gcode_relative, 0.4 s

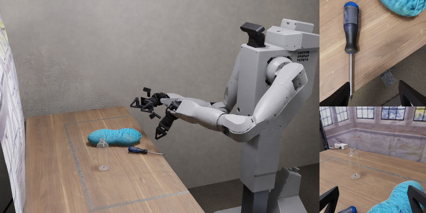R 707 -258 227, 87 50 -1, 50 -87 0, 89. L 624 -99 103, 42 -27 -86, -53 -85 0, 61. Base. Camera 1193 1702 968, -29 -89 -34, -95 31 0

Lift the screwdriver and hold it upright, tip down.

T2 G91 G1 X0.0 Y0.0 Z0.0 A0.0 B0.0 C0.0 S62.0
M100 (base) 19.7 -1.7 0.0
